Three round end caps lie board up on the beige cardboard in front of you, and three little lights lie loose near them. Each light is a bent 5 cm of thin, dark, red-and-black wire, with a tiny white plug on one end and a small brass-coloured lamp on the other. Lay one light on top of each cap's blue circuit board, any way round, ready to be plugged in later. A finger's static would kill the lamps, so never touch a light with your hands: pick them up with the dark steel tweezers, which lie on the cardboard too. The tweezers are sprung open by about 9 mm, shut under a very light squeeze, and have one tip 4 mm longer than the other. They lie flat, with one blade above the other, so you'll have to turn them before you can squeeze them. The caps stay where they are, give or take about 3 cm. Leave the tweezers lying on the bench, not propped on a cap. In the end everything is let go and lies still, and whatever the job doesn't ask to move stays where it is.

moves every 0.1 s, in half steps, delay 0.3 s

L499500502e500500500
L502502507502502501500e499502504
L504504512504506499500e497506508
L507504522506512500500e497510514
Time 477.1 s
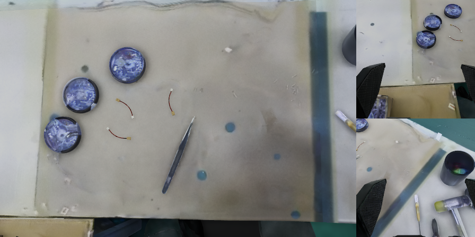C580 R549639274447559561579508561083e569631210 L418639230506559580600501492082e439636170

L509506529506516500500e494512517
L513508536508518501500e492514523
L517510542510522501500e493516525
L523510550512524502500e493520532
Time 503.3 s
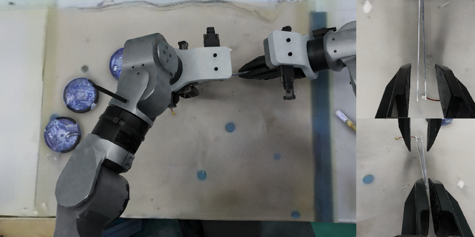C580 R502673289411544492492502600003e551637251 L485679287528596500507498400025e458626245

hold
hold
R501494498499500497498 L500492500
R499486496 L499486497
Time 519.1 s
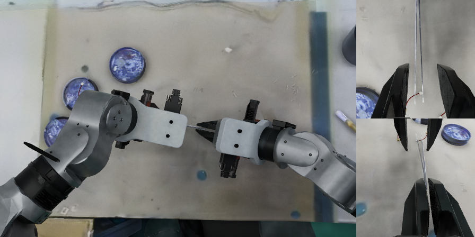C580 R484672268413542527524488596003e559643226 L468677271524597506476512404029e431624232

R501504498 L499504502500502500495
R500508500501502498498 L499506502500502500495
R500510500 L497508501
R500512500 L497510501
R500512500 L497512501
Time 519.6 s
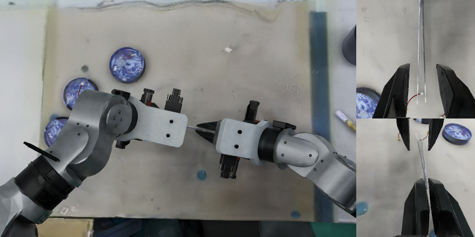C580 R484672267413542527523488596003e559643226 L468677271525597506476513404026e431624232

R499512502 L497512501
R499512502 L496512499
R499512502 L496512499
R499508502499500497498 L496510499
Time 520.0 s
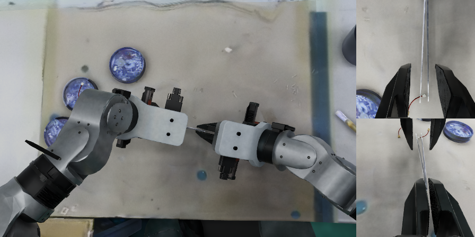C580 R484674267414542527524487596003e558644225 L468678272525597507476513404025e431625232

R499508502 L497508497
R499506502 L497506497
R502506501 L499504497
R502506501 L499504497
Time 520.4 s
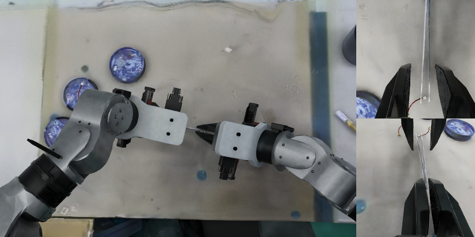C580 R484675267413542527524487596003e558644225 L468680272525597507476513404025e431625232

R502506501 L497504497
R502506501
R502506501
R502504501
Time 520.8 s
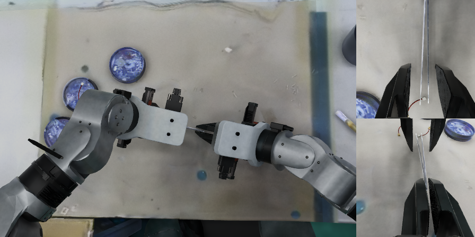C580 R484675267413542527524487596003e558644226 L468680272525597507476513404025e432625232

hold
hold
hold
R501494498 L501492498
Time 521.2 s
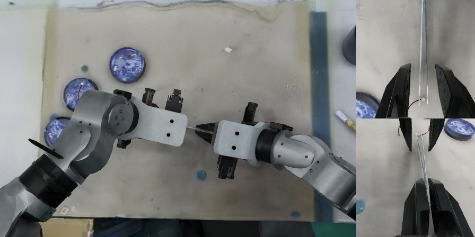C580 R484675267414543527524487596003e558644226 L468680271525597506475512404025e431625232

R501486496499502496498 L501486496501500498500
R501490496 L503490497
R501496498 L506496502
R500502500 L505502504
R502504501 L506504502
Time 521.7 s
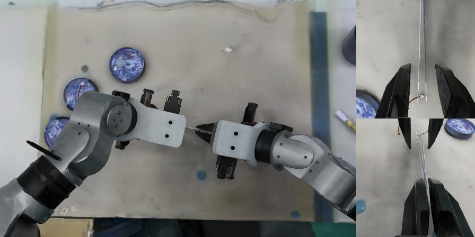C580 R484675267415545527524487596003e558644226 L467680271524597507475513404025e431625232

R502504501 L506504502
L504502501
hold
hold
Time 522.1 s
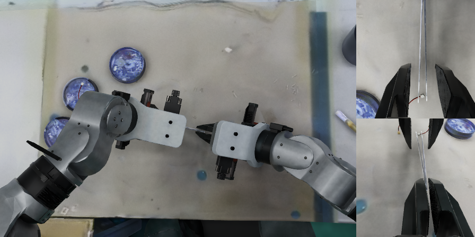C580 R484675267415545527524487596003e558644226 L468680271525597507475513404025e431625232

hold
hold
hold
hold
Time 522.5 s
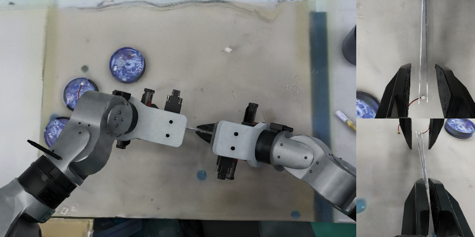C580 R484675267415545527524487596003e558644226 L468680271525597507475513404025e431625232

L503500499499500502482
L502500501499500502482
L500500500499500502492
hold
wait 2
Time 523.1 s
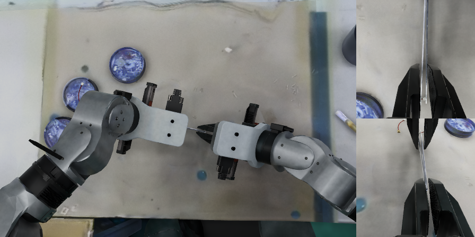C580 R484675267415545528524487596004e558644226 L468680271525597507476513404007e432626232

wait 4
R499478502 L500478500
R500458500 L500458500
R502464501 L502464501
R502480501 L502482501
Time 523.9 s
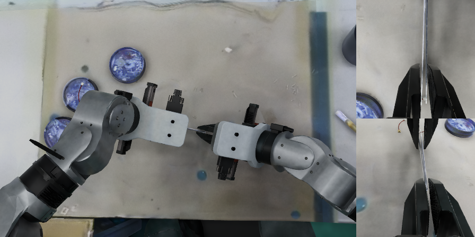C580 R484675267415545527524487596004e558644226 L468680271524597506475513404007e431625232

R499494502 L499494502
R499496502 L499496502
R501496503 L499496502
R501496503 L499496502
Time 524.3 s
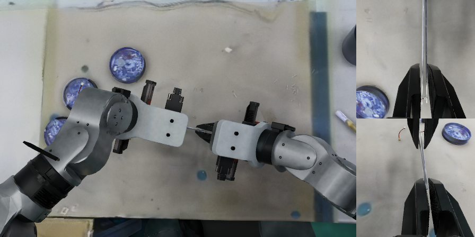C580 R484671267415545527524487596003e559643226 L468676271523597506474513404007e431623233

L501496503
hold
hold
hold
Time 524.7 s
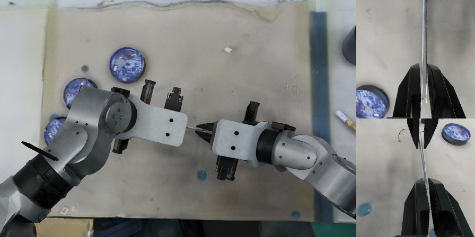C580 R484671267415545527524487596003e559643226 L468675271524597507475513404007e431623233

R500498513 L500500513
R500496523 L500498525
R500496532498500499498 L498498531501500498500
R498496531 L498500531
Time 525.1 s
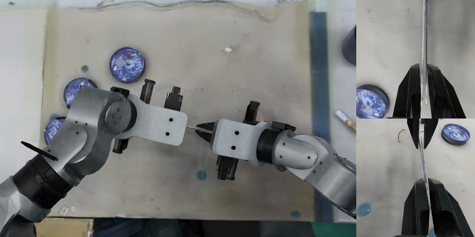C580 R485670267415545528524487596003e559643226 L468675272524597507475513404007e431623233

R498496523 L498500523
R499498521498502499498 L498502523498500499500
R499498521 L498502523
R498498525 L498502525499500497500
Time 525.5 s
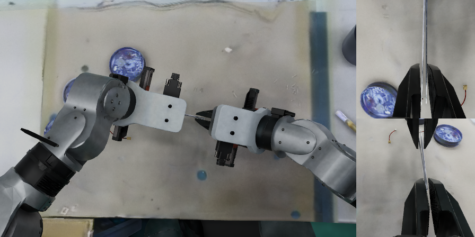C580 R484670272415546528524487596003e558643230 L468675277525597507475514404007e433623235

R497496522 L497502522
R497496520 L497502522
R498496518500500500498 L495502520
R497496516 L495500515
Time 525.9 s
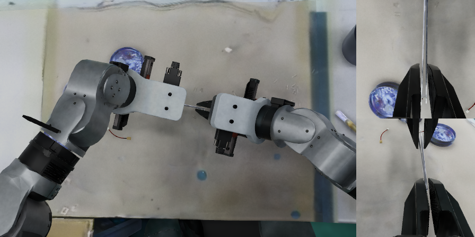C580 R485670276416547528525487596003e557643232 L468675280526596506475513404007e436622238

R497496514 L495502513
R497498514 L495504513
R497500514 L495504513500502500500
R496498511 L494504513
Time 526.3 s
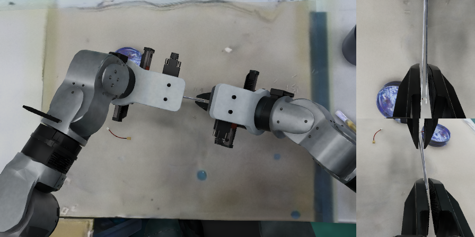C580 R485669279417547528525487596003e556643235 L469675284527596506475513404007e438622240

R496498511 L494504511
R496498511499500502498 L494504511
R496498511 L494504511
R497498509 L494502511
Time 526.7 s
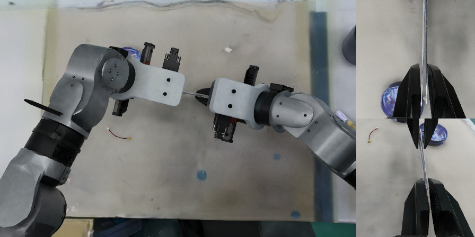C580 R485670281417548528525487596003e556643236 L469675285528596506474513404007e440622241

R496496511 L494502511
R496496511 L494502511
R496496511500500500498 L494504511
R496498511 L496504511
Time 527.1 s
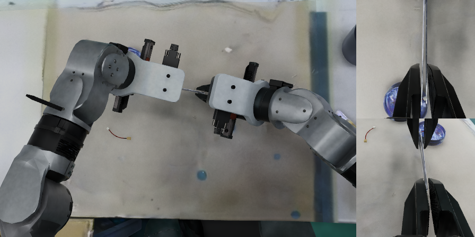C580 R485670282417548528525487596003e555643237 L469676287528596506474513404007e442622242

R497498509 L494504511
R497498509 L494504511
R497496508 L494502506
R496494505 L492502504
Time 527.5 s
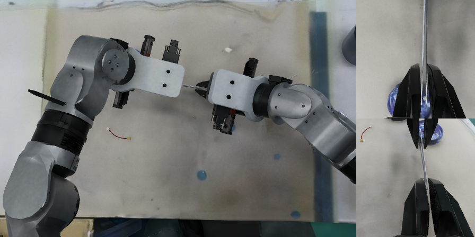C580 R485671284417549528525488596003e554643238 L469676289528596506474513404007e444622243

R497494503 L495500502
R497494503 L495500502
R497496503 L495502502
R497496503 L496502501
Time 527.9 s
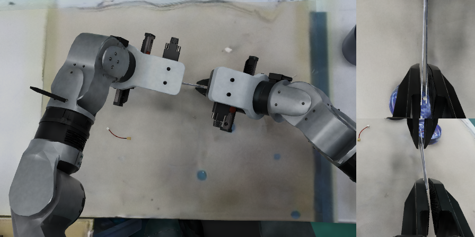C580 R485671285417549528526487596004e554643239 L469676289528596505474513404007e446622244

R497496503 L496502501
R497496501
R497496501 L496502499
hold
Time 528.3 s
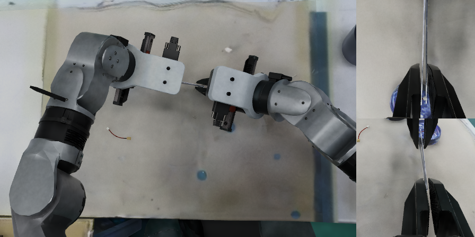C580 R485671285417549528526488596004e554643239 L469676290528596506474513404007e446622244

hold
hold
L498502499498500499524
L498502499498500499524
L503500499500500500513
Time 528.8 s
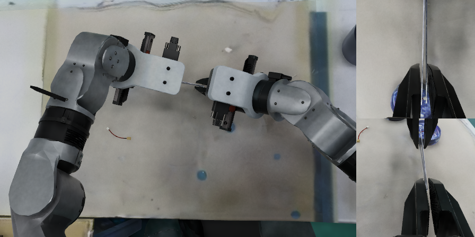C580 R484671285417549528526488596004e554643239 L468676290528596506474514405007e446622244

L513496500
L509498499
hold
hold
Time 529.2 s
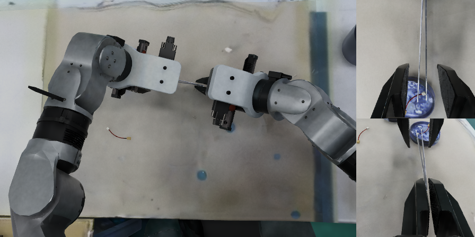C580 R484670285417548528526488596003e554643239 L467676290527596506475513404029e446622244

R495496490497498501498 L497494490496500501500
R491490482493498502498 L494488481493498502500
R490488480491496501498 L493484477491496501500
R489494477489496501498 L497486472492494499500
R489498477487496500498 L496490469489494501500
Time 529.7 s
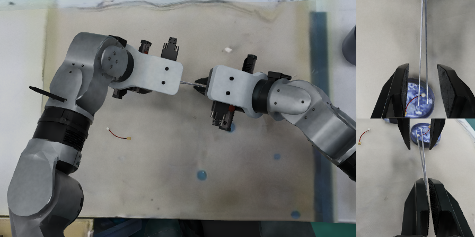C580 R484669285416548527525488596003e554643239 L467676289526596505474512404029e445621243

R488498475487496500498 L494490468489494501500
R490500480491496501498 L499494478492496499500
R490502480491496501498 L497496478492496499500
R489504477489496501498 L496498475492496499500
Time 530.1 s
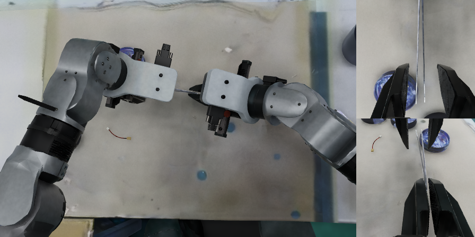C580 R482668281416548523523494597003e554643239 L465674284524597500477506403029e440621241

R488506475489494501498 L493498472491494501500
R489506477489494501498 L494500475491494501500e485486495
R490506480491494501498 L495502477491496501500e487484495
R490508480491496501498 L495504479492496499500
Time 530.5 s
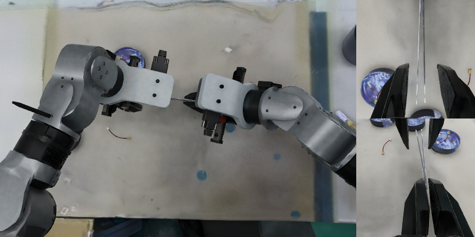C580 R480668278415549519521499598003e553644239 L463673280523597496479501402029e437620240

R490508480492496499498 L496504482494496500500
R491510482492498499498 L495502484496496501500
R493508483492498499498 L497502484494496500500
R494506485494498500498 L496502486494496500500
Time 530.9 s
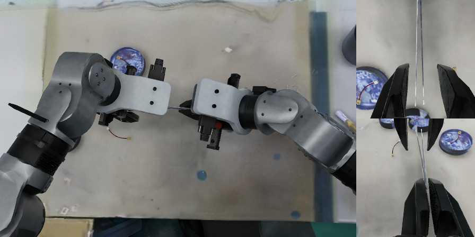C580 R478668275414548514518504598003e552644239 L462674276521597491482495402029e435619239

R496508488494498500498 L498502489
R496508488 L498504489e494488498
R495510490496498501498 L497504490496496499500e496488501
R497512490 L499504491
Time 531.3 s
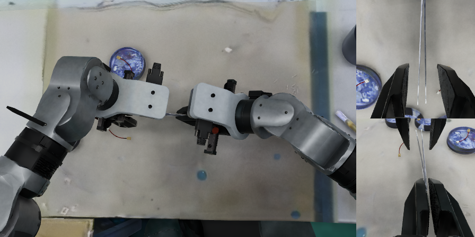C580 R477669272413549511517507598003e552645239 L461674274521597489483492402029e434618238

R499512491494498498498 L498504493
R499512491494498498498 L498502495498498499500
R499514489494498498498 L498502493
R497512490 L498504493496496501500
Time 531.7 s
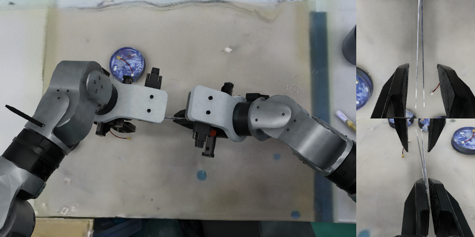C580 R476669271413548510516509598003e551645239 L460675272520597487484490402029e434617238

R497510490496498501498 L499504491
R497512490 L497504490
R497512490494498498498 L499504491496498499500
R498512489494498498498 L498504493e499490502
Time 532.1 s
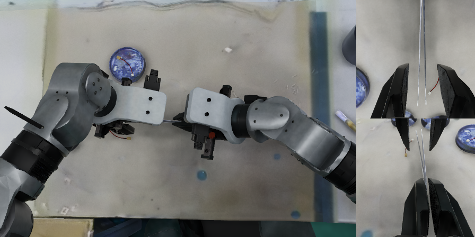C580 R475670270413548508515511598003e551645239 L460675271520597486485489402029e433617238

R499514489494498498498 L498504493496496499500e499490502
R501510492 L499502496
R500508494
R501508496
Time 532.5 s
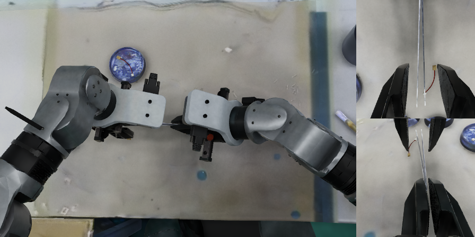C580 R474671269412548506514513598003e550646238 L459676269519597484486487402029e433617237

R501508496
R501506496
R501506496
R501506496
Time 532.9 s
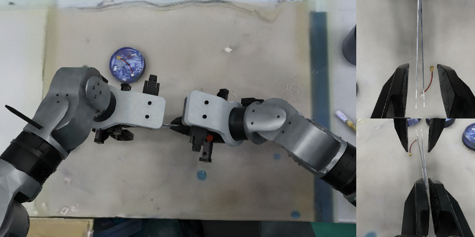C580 R474671269412548505513513598003e550646238 L459676268520596483486485402029e433616237

R501504496
hold
hold
hold
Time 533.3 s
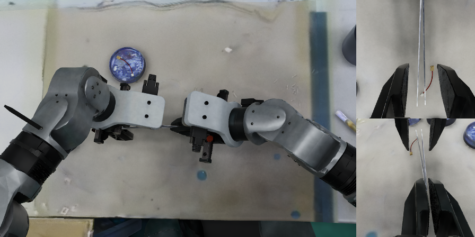C580 R474672268412548505513514598003e550646238 L459676269520596483487486402029e433616237

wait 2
R500502500 L500504500500500500494
R500506500 L501506498500500500494
R500508500 L501510496
R503510499 L502512494
R503512499 L502514494
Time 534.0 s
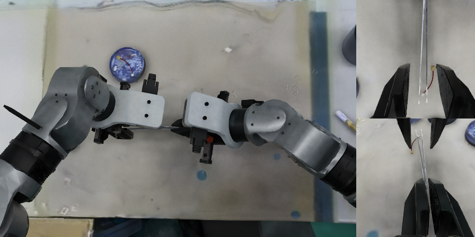C580 R474672268412548505513514598003e550646238 L459676269520597484487486402026e433616237

R503510499 L502514494
R500510500 L500514494
R501510498501500503498 L501514492
R503508499 L501512492
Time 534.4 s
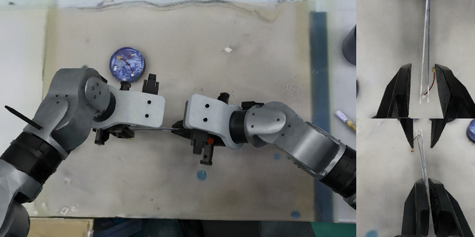C580 R474674268412548505513514598003e550646237 L459677269521597484488487402024e433616237

R502504501 L500510494
L500508494
L500508494
L501508492
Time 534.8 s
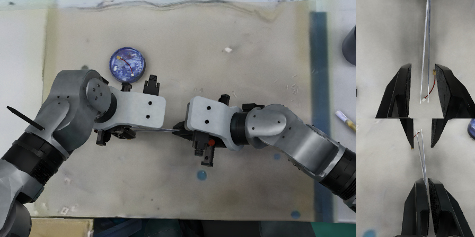C580 R475675267412547505513514598003e550646236 L459678269521596484488487402024e433617237

L500508494
L499506496
L499504497
hold
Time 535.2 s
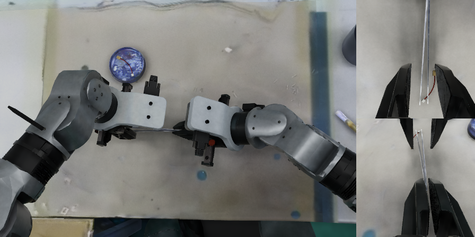C580 R475675267412547505513514598003e550646236 L460679269521596484488486402024e433617237

hold
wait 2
L500500500500500500482
L500500500500500500482
L500500500502500501493
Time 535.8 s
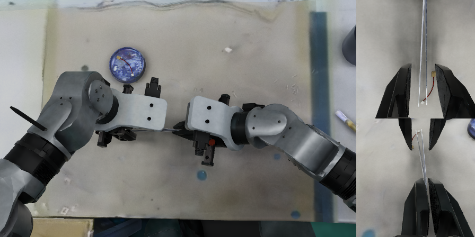C580 R475675267412547505513514598003e550646236 L460679268521596483487486402024e433618237

hold
hold
hold
hold
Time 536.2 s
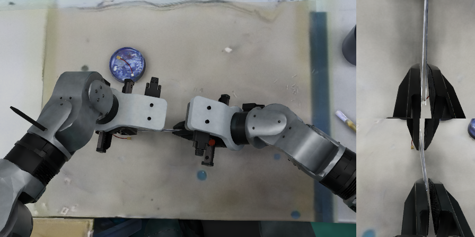C580 R475675267412547505513514598004e550646236 L460679268521597484487486402007e433618237

hold
hold
hold
R500478500 L500476500
R500454500 L500454500
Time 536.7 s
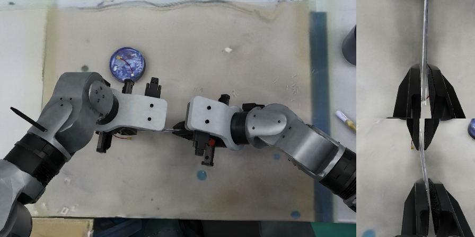C580 R475675267412547505513514598004e550646237 L460679268521597484487487402006e433617237

R500460500 L500458500
R503480499 L502478501
R502494501 L502492501
R502496501 L501494503
R502496501 L501494503
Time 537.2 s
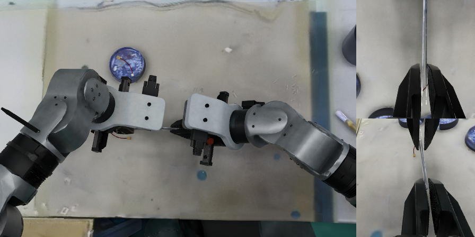C580 R474670267412547505512514598004e551646238 L459674268520597485486487402006e432614237

R502496501 L501494503
L499496502
hold
hold
